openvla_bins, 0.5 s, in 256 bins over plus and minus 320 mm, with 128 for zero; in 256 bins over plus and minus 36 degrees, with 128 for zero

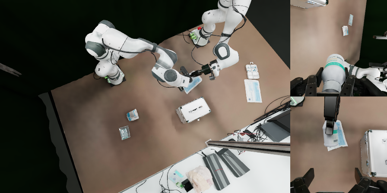R 262 -98 1041, 37 5 93, 46 86 -23, 87. L 363 -160 1104, -81 35 48, -50 5 -87, 49. Camera 1340, 0 -25 -97

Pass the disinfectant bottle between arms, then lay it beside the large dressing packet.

107 138 123 128 128 128 254 139 85 158 173 211 108 26
